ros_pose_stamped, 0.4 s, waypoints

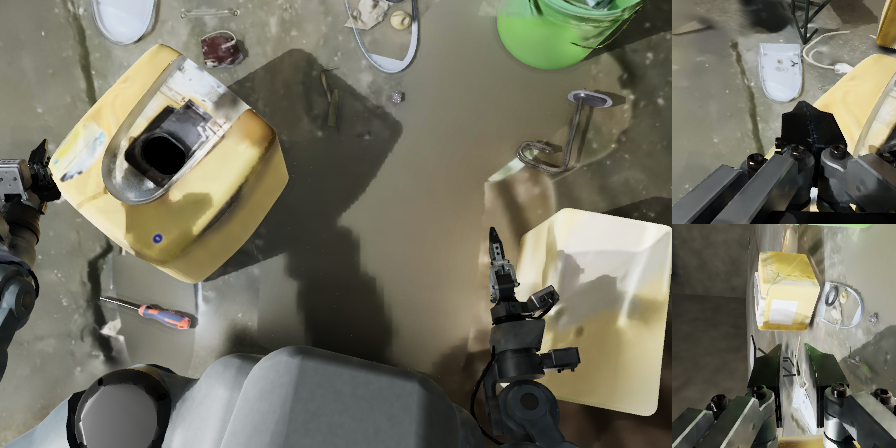R 370 -195 374, 93 31 -20, -14 -21 -97, 15. L 337 568 433, 88 24 -42, 26 -97 0, 0. Camera 104 17 1443, 20 5 -98, 23 -97 0
right_pose: {position: {x: 0.3696, y: -0.1950, z: 0.3740}, orientation: {x: -0.662, y: 0.403, z: -0.409, w: 0.482}}
right_gripper: {position: 0.0151}
left_pose: {position: {x: 0.3368, y: 0.5684, z: 0.4334}, orientation: {x: -0.834, y: -0.112, z: -0.535, w: 0.070}}
left_gripper: {position: 0.0000}

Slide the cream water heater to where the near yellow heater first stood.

right_pose: {position: {x: 0.3375, y: -0.2654, z: 0.3665}, orientation: {x: -0.665, y: 0.405, z: -0.400, w: 0.484}}
right_gripper: {position: 0.0150}
left_pose: {position: {x: 0.3367, y: 0.5682, z: 0.4334}, orientation: {x: -0.835, y: -0.112, z: -0.534, w: 0.070}}
